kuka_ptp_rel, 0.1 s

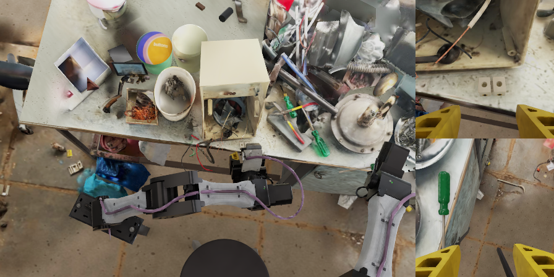R joints -1 97 81 -58 24 52, 367 -382 153, 25 -41 -88, -84 -55 2, 45. L joints -61 135 95 -50 -57 -86, 333 1 30, 74 41 -54, 45 -89 -6, 46. Camera 29 -7 1267, 24 10 -97, 40 -92 0

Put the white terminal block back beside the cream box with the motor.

R: GRIP(45.1)
L: PTP_REL {A1 -0.97, A2 0.07, A3 2.02, A4 -3.42, A5 0.12, A6 -2.04}
L: GRIP(46.0)
